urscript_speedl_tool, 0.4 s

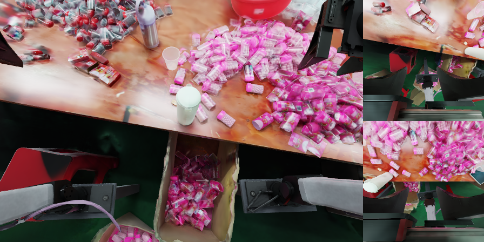R 309 275 229, 6 93 37, 99 0 -16, 80. L -361 248 215, 1 88 48, 100 -1 0, 87. Camera 558, 1 94 34, 100 -1 0

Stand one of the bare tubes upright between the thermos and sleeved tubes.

speedl(in_tool([-0.051, -0.109, 0.046, -0.12, -0.17, 0.34]), a=5) # right
rq_move(21) # right
speedl(in_tool([0.000, 0.000, 0.000, 0.00, 0.00, 0.00]), a=5) # left
rq_move(0) # left
